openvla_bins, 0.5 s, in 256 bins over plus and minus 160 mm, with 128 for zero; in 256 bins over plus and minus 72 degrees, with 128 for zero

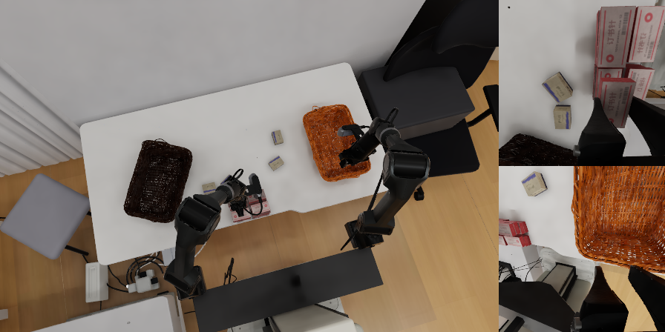R 352 -11 1323, -27 48 84, 91 -16 38, 37. L -46 124 1358, -1 24 97, 27 94 -23, 38. Camera 1428, 0 -29 -96

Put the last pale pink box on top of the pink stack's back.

128 128 128 128 128 128 97 129 132 141 128 128 128 0
